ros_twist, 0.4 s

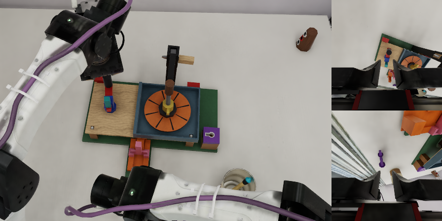R 134 -28 79, 18 -14 -97, 97 -15 20, 38. L 421 139 188, 49 13 -86, 27 -96 0, 40. Camera -12 22 863, 44 -4 -90, -1 -100 4

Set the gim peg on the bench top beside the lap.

right_twist: {linear: {x: -0.007, y: -0.002, z: -0.007}, angular: {x: -0.01, y: 0.04, z: 0.02}}
right_gripper: {position: 0.040}
left_twist: {linear: {x: 0.000, y: 0.000, z: 0.000}, angular: {x: 0.00, y: 0.00, z: 0.00}}
left_gripper: {position: 0.039}
